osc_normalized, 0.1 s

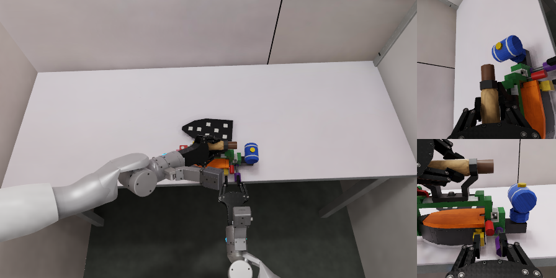R 442 -70 45, 100 3 2, 3 -100 1, 29. L 511 -20 142, 55 -70 -46, -65 -1 -76, 25. Camera 147 -7 867, 47 1 -88, 0 -100 -1

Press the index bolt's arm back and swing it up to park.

[0.034, -0.004, 0.003, 0.000, 0.000, 0.000, 0.23, 0.000, 0.000, 0.000, 0.000, 0.000, 0.000, 1.00]
